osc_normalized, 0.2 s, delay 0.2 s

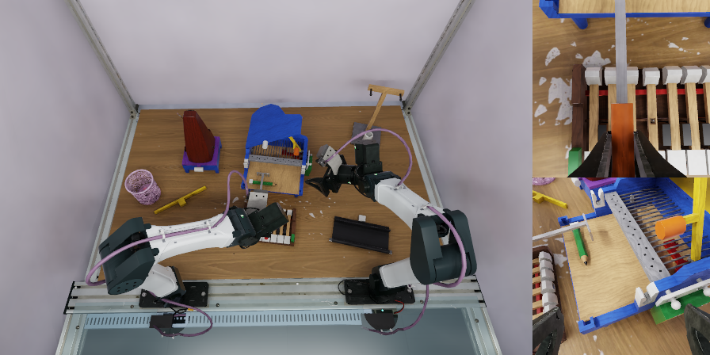R 339 -127 151, 40 76 -51, 88 -47 -2, 80. L 208 56 97, 56 -7 -83, -13 -99 -1, 14. Camera -146 26 968, 50 0 -87, -1 -100 -1

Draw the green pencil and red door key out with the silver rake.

[0.000, 0.000, 0.000, 0.000, 0.000, 0.000, -0.80, -0.002, -0.073, -0.006, 0.000, 0.000, 0.000, 1.00]
